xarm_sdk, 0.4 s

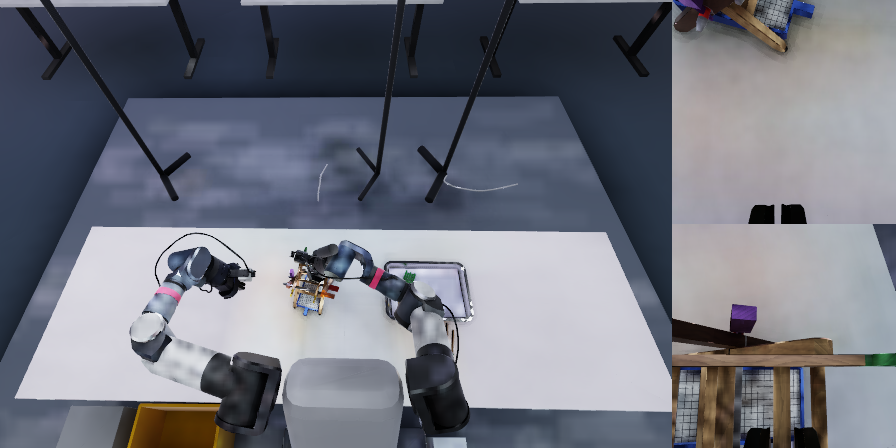R 447 119 197, 28 45 -85, 95 -24 19, 9. L 357 366 217, 1 -42 -91, -100 -1 0, 0. Camera -103 4 1400, 53 2 -85, 2 -100 -1
right.set_servo_cartesian([447.4, 118.5, 197.1, 167.6, -30.0, 82.0])
right.set_gripper_position(165)
left.set_servo_cartesian([357.2, 366.3, 216.8, 180.0, -25.0, -89.2])
left.set_gripper_position(0)

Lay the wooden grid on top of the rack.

right.set_servo_cartesian([448.4, 117.8, 192.3, 171.0, -30.3, 80.2])
right.set_gripper_position(0)
left.set_servo_cartesian([357.2, 366.2, 216.8, 180.0, -25.0, -89.2])
